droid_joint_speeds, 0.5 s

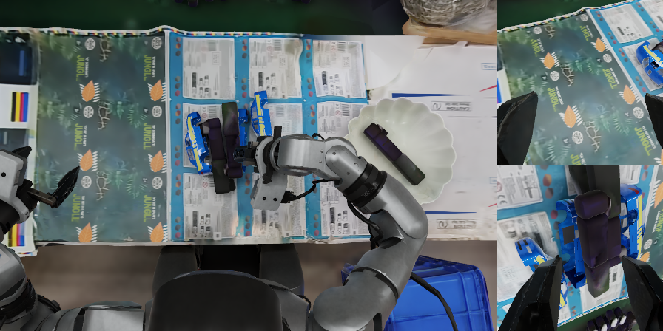R joints -53 -44 42 -10 -30 -33 72, 252 -38 110, 12 37 -92, 5 93 38, 45. L joints 2 51 53 -40 -8 82 -74, 228 279 198, 73 -33 -60, -37 -93 6, 80. Camera 143 3 872, 12 -5 -99, 0 -100 5

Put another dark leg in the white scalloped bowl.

[-0.04, 0.00, 0.04, -0.01, -0.01, -0.01, -0.02, 0.43, 0.00, 0.00, 0.00, 0.00, 0.00, 0.00, 0.00, 0.00]
